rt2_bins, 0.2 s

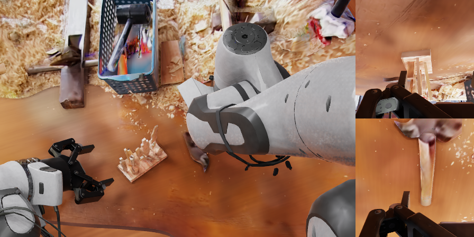R 446 -184 88, 4 -5 -100, 95 32 2, 89. L 383 121 59, 33 -65 -69, 91 42 3, 89. Camera 66 -15 958, 42 -5 -91, -12 -99 0

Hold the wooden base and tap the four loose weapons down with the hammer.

0 128 128 132 128 128 128 1 127 130 130 128 127 125 0
